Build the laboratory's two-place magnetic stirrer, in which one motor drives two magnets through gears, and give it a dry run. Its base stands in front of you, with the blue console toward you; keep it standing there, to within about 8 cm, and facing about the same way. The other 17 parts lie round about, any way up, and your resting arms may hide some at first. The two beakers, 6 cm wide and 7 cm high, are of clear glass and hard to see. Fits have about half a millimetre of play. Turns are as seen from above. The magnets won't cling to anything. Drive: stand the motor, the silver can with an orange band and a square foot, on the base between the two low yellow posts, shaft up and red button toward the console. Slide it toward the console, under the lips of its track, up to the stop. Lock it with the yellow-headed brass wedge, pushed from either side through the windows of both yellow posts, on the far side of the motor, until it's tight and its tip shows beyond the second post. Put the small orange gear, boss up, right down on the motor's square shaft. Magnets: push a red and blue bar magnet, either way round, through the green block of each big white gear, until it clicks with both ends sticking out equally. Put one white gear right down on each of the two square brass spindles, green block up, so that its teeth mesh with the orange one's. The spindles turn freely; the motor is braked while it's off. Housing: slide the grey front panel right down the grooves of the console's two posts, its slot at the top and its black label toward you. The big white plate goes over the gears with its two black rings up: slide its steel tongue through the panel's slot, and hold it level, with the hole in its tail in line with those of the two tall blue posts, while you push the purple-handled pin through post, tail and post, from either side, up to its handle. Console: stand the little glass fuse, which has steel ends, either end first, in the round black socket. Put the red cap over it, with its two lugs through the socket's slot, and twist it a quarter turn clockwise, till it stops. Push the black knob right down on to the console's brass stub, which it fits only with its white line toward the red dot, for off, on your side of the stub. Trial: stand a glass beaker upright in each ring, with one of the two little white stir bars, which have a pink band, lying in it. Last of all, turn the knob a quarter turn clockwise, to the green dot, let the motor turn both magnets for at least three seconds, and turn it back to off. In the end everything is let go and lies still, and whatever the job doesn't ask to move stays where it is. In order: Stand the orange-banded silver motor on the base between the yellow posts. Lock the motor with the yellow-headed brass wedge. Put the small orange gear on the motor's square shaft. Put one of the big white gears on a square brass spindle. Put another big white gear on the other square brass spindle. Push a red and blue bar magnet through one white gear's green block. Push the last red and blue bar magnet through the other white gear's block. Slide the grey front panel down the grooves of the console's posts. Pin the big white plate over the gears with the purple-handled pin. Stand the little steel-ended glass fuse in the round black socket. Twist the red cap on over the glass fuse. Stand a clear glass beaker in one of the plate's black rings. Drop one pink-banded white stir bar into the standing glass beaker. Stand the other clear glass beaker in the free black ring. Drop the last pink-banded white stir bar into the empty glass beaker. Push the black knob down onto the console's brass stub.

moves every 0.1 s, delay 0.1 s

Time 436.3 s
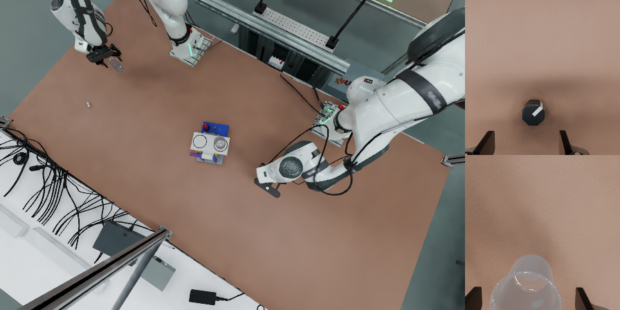C579 R320732439500600500412500452089e397580457 L548721268501600499417501556064e625579317

hold
hold
R500500501500500499460
R500500501500500499460
R500500501500500499460
